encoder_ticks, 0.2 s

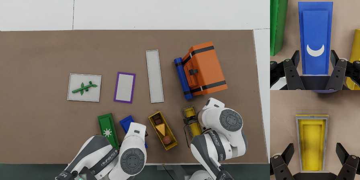R joints 7 -11 3 -152 -3 139 -3, 401 -330 42, -1 -3 -100, 28 -96 2, 87. L joints 10 -5 -67 -132 -4 131 -79, 307 5 94, 1 1 -100, 48 -88 -1, 64. Camera 450 -11 870, 12 1 -99, -1 -100 -1
2125,1925,2082,322,2015,3634,2018,87,2165,1993,1284,541,1997,3536,1144,64

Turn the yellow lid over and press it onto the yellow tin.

2127,1936,2082,315,2039,3662,2013,88,2165,1993,1284,541,1997,3536,1144,64
